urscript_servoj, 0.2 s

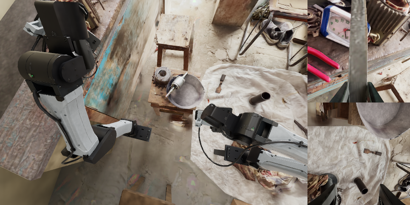R joints 71 75 65 -67 24 -30, 146 -87 183, 45 8 -89, 88 12 45, 47. L joints 1 74 125 -89 -38 -48, 212 420 489, 61 63 -48, 79 -51 33, 20. Camera -24 87 797, 27 17 -95, 22 -97 -11
servoj([1.2450, 1.3145, 1.1428, -1.1645, 0.4112, -0.5169]) # right
rq_move(132) # right
servoj([0.0222, 1.2886, 2.1884, -1.5584, -0.6693, -0.8303]) # left
rq_move(203) # left

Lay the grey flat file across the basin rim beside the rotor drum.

rq_move(130) # right
servoj([-0.1136, 1.3052, 2.1678, -1.6168, -0.7420, -0.9217]) # left
rq_move(255) # left
